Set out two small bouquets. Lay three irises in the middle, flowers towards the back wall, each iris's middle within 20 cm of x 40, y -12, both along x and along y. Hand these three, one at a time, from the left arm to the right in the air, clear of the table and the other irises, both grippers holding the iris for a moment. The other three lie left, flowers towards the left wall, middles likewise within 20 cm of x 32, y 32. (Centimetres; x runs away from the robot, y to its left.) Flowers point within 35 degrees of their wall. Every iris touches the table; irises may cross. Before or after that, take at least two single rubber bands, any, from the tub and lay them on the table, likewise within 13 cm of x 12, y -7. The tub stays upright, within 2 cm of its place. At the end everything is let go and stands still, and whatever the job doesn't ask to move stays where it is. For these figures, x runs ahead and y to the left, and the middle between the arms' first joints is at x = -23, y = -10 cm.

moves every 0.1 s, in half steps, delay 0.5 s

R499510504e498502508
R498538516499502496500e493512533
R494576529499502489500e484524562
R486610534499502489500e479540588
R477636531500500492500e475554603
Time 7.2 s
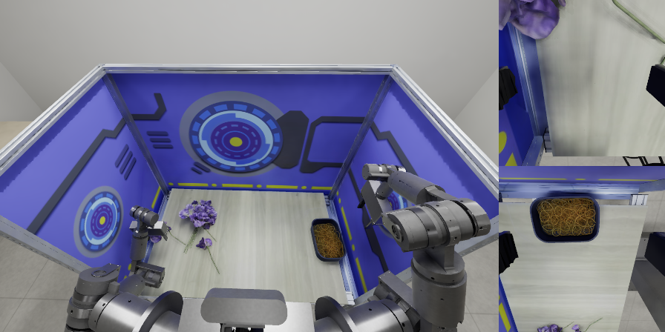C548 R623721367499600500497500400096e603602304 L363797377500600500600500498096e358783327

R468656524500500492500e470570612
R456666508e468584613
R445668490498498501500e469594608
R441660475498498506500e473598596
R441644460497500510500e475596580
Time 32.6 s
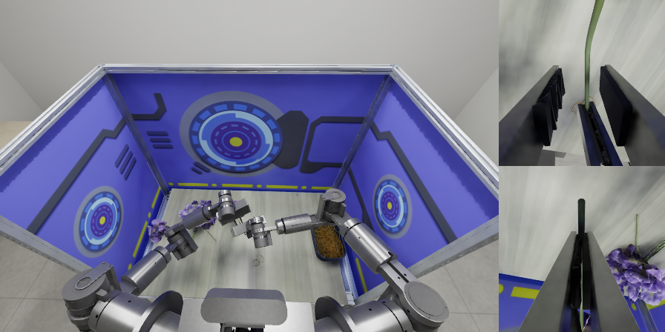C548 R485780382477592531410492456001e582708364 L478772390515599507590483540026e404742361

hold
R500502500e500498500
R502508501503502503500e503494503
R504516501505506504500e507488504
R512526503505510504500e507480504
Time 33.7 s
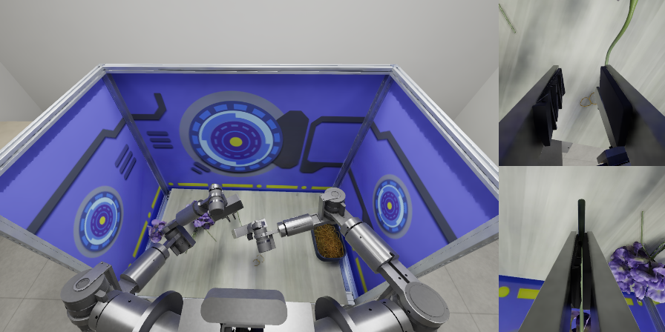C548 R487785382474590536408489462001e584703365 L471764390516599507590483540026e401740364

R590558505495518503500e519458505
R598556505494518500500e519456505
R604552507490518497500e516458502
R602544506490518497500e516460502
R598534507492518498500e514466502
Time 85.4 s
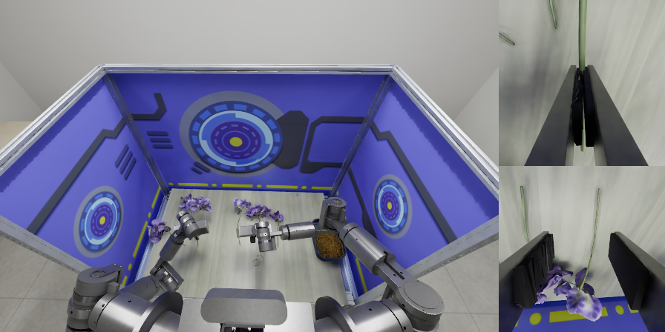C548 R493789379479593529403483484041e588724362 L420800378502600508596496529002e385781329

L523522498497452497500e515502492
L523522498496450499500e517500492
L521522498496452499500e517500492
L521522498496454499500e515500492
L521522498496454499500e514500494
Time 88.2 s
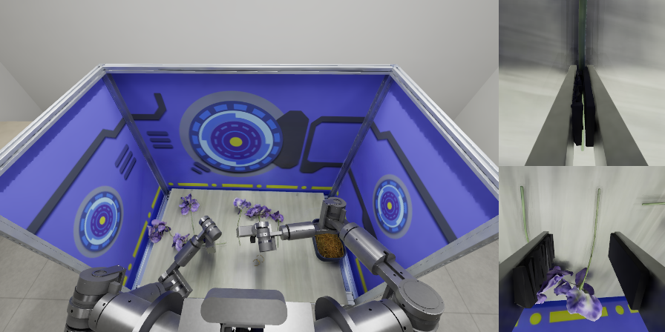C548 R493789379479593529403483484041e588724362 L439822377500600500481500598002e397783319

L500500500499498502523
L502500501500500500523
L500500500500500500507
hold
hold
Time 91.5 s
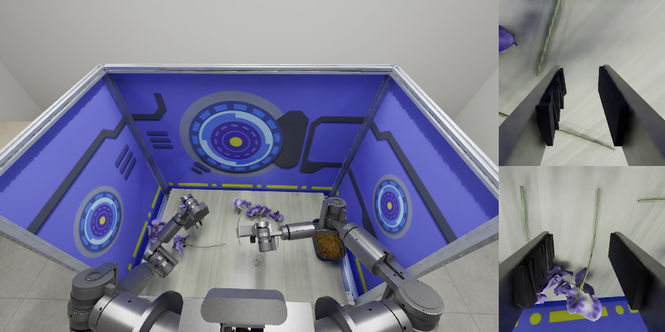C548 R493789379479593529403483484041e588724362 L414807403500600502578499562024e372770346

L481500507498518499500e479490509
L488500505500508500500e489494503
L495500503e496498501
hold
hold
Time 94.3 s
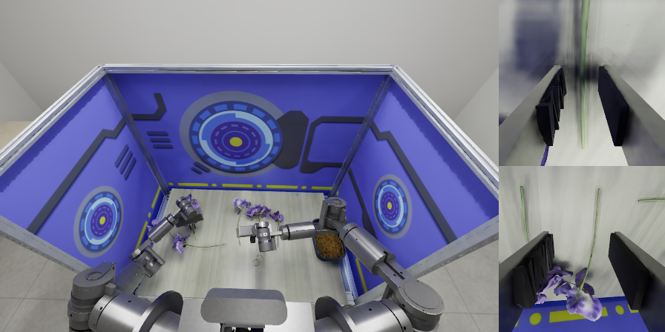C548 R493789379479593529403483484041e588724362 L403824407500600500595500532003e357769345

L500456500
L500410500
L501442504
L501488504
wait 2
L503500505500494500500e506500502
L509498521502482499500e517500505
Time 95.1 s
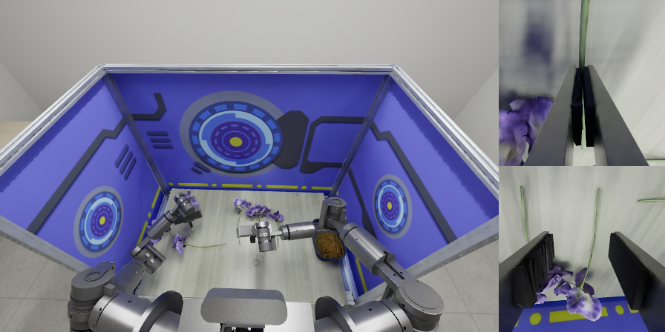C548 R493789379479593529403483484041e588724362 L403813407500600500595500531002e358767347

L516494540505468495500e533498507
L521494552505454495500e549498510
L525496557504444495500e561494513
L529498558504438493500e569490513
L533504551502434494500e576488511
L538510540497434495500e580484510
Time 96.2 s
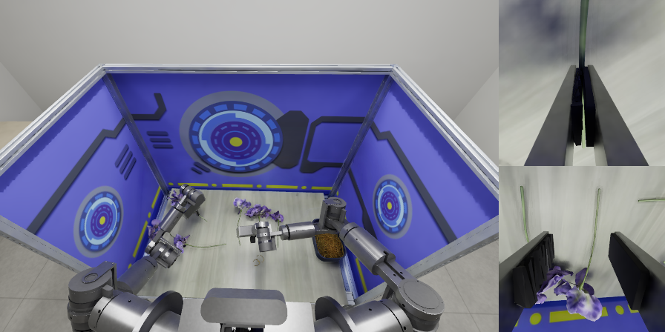C548 R493789379479593529403483484041e588724362 L412813426503600506546494588002e381764352

L534514491495476503500e538486496
L521508493498488501500e523492498
L509502498e509498498
hold
hold
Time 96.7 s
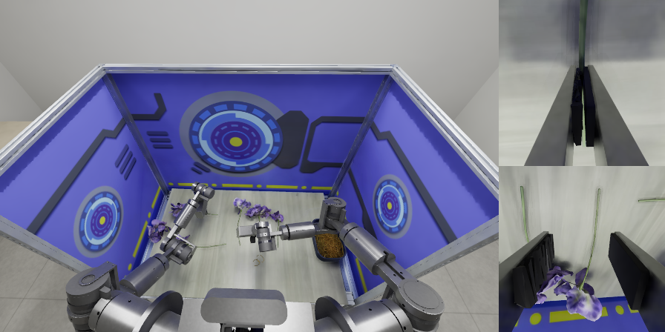C548 R493789379479593529403483484041e588724362 L424819428501600501501499600002e398759352

hold
hold
L500512500
L500524500
L500520500
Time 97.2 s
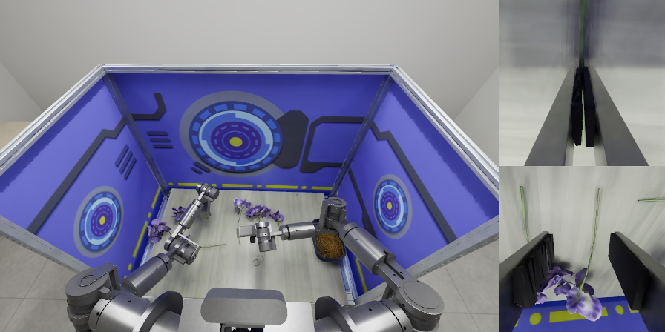C548 R493789379479593529403483484041e588724362 L426820428500600500496500600002e403758352

L498508499
hold
L500500500498500499523
L500500500498500499523
L500498500500502500506
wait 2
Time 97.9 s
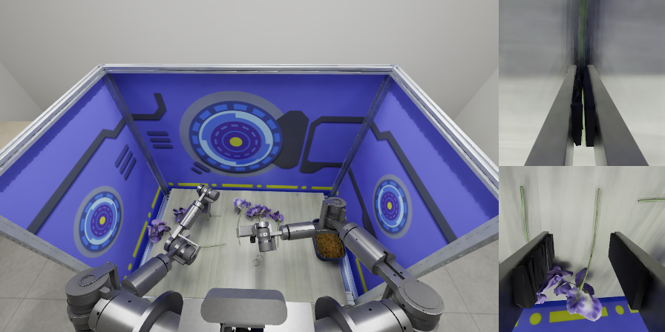C548 R493789379479593529403483484041e588724362 L426823428500600500496500600002e402758351

hold
L502462499
L505424497
L514414494
L520412489
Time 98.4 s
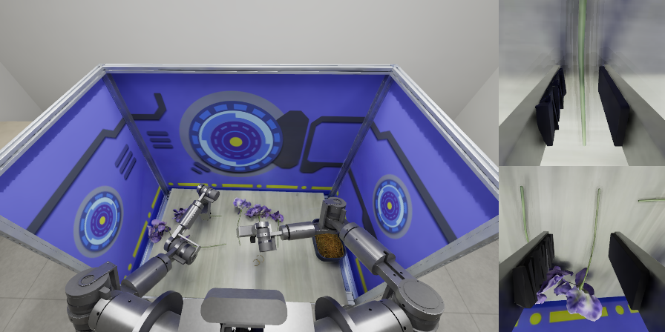C548 R493789379479593529403483484041e588724362 L426823428500600499497501600024e403757352

L520414487
L520414487
L512452493
L504490501
hold
hold
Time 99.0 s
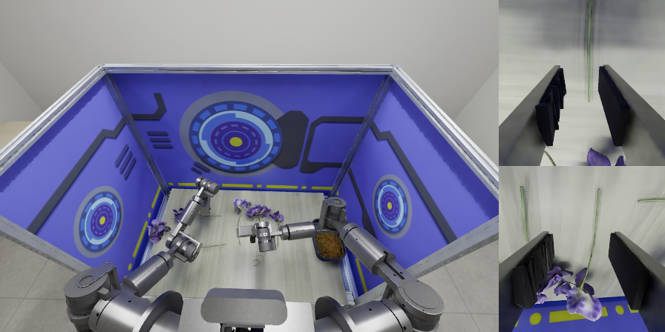C548 R493789379479593529403483484041e588724362 L429801425500600499497501600024e406754354

hold
hold
hold
hold
hold
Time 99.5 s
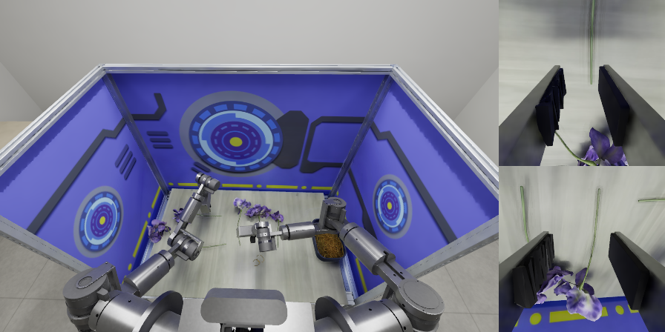C548 R493789379479593529403483484041e588724362 L431795424500600499497501600024e408751355

hold
hold
hold
hold
hold
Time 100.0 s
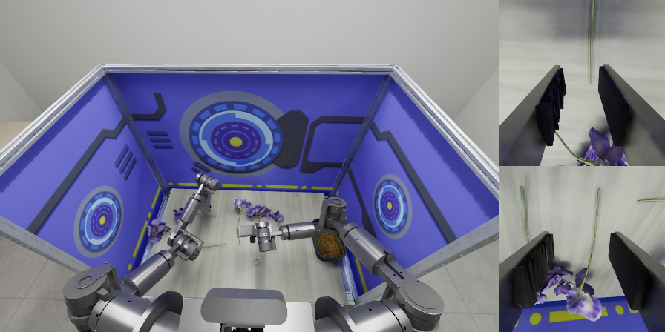C548 R493789379479593529403483484041e588724362 L431795424500600499497501600024e408751355

done
